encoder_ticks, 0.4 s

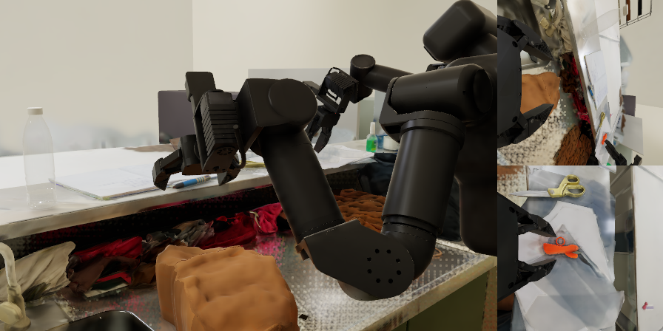R joints -90 -29 64 -52 -125 66 -61, 666 -218 276, 44 -2 -90, -5 -100 0, 59. L joints 4 34 47 -141 -18 81 -91, 375 452 312, 77 -29 -58, -35 -94 0, 103. Camera -363 936 520, 75 -64 -19, -65 -76 1
1029,1720,2777,1461,622,2799,1355,59,2096,2432,2588,444,1839,2964,1012,103

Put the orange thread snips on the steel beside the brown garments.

1047,1713,2778,1445,635,2784,1366,58,2096,2432,2588,444,1839,2964,1012,103
